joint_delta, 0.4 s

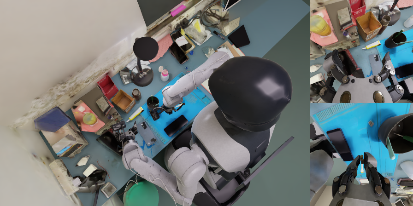R joints -12 -84 -5 -92 -17 10 79, 286 82 106, -4 11 -99, 98 -20 -6, 11. L joints 109 -80 -123 -133 51 -31 -61, 352 353 209, 78 -21 -60, -26 -96 -1, 121. Camera 113 308 1296, 21 -16 -96, -62 -78 -1

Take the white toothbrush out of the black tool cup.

R497467412518490571498489
